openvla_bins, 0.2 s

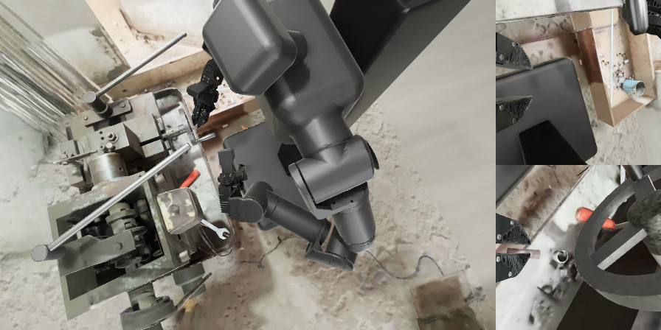R -204 -168 1138, -35 73 59, -85 -51 12, 12. L -48 10 1066, 4 -34 94, 99 -9 -8, 35. Camera 1164, 0 -24 -97

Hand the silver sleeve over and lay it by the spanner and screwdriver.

166 151 119 127 122 93 0 131 113 127 123 138 143 83
